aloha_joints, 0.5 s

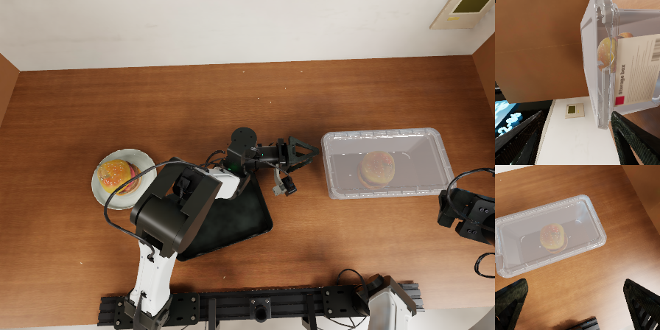R joints -54 52 71 -74 -21 -28, 169 -377 293, 61 -22 -76, -34 -94 0, 92. L joints -34 128 61 63 56 99, 342 -144 137, 1 -100 -2, 10 2 -99, 66. Camera 67 26 789, 37 -1 -93, -5 -100 -1
[-0.588, 2.241, 1.068, 1.107, 0.980, 1.732, 0.72, -0.940, 0.906, 1.239, -1.299, -0.365, -0.482, 0.99]

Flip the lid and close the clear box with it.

[-0.569, 2.183, 1.026, 1.072, 1.027, 1.729, 1.00, -0.940, 0.906, 1.239, -1.299, -0.365, -0.482, 1.00]
